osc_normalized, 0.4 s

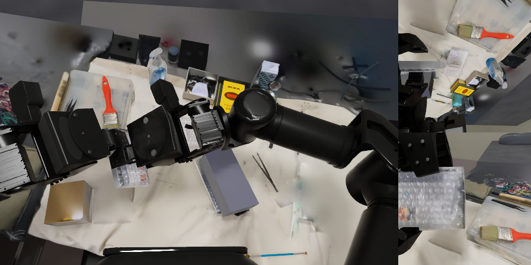R 309 76 196, -20 73 -65, 17 -63 -76, 82. L 343 102 233, 37 -55 -75, 19 -74 64, 53. Camera 150 6 846, 33 -14 -93, -4 -99 13

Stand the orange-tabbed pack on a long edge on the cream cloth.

[-0.001, -0.003, -0.003, -0.005, 0.000, -0.001, 0.22, 0.023, -0.038, -0.050, -0.007, 0.004, -0.004, 0.75]
